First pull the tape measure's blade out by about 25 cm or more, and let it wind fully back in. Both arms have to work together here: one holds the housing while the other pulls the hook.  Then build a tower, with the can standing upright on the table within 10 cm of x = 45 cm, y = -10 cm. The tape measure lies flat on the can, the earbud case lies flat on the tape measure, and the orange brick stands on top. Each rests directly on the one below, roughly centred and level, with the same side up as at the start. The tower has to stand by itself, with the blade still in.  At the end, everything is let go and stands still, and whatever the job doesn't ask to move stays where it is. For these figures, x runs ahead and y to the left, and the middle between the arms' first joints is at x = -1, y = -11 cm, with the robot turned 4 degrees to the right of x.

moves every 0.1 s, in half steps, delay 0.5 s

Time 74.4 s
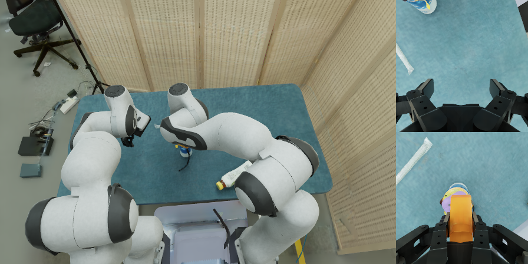C560 R481753391500600499577499436029e545642303 L427748386500600499461500408082e437637277

R497516514
R495512513
R495512513
R495510513
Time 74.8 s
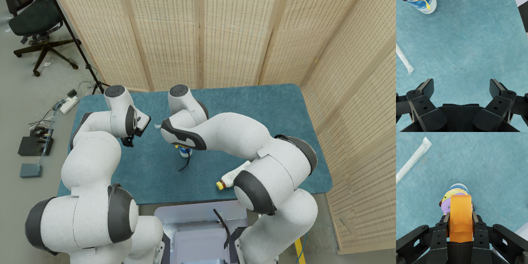C560 R481755391500600499577499436029e544642304 L427748386500600499461500408082e437637277

R496510511
R497508509
R495504507
R495502502
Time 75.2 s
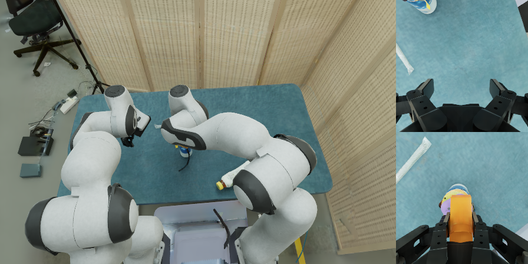C560 R481756391500600499577499436029e544642304 L427748386500600499461500408082e437637277

R495502502
R496502501
R496502501
R496504501
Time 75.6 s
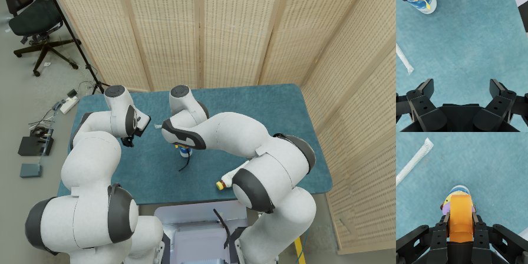C560 R481757393500600500578500437029e543643305 L427748386500600499461500408082e437637277

R496504499
R499504497
R499504496
R501504496
R501504496
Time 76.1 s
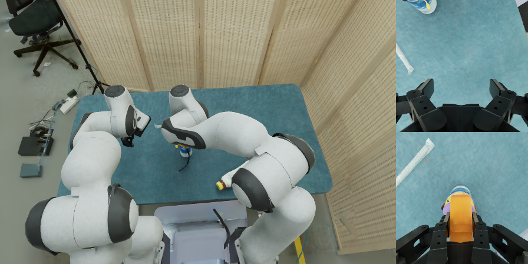C560 R481757393500600500578500437029e543643305 L427748386500600499461500408082e437637277

R501502496498502499531
R501502496498502499531
R501502496498502499531
R501498498500502500522
R500464500502502501513
